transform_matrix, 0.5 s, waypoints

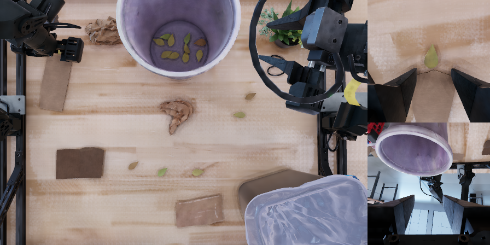R 113 -157 426, 26 70 -66, -96 25 -12, 43. L 198 325 14, -7 2 -100, -16 -99 0, 49. Camera -12 -25 856, 2 -1 -100, -1 -100 1
right matrix: -0.083 -0.962 0.261 0.113 -0.667 0.248 0.703 -0.157 -0.741 -0.115 -0.662 0.426; gripper: 0.043
left matrix: 0.985 -0.157 -0.073 0.198 -0.157 -0.988 0.016 0.325 -0.074 -0.005 -0.997 0.014; gripper: 0.049

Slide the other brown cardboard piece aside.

right matrix: -0.083 -0.962 0.261 0.113 -0.668 0.248 0.702 -0.157 -0.740 -0.116 -0.663 0.426
left matrix: 0.985 -0.153 -0.078 0.169 -0.153 -0.988 0.010 0.327 -0.079 0.002 -0.997 0.014; gripper: 0.050
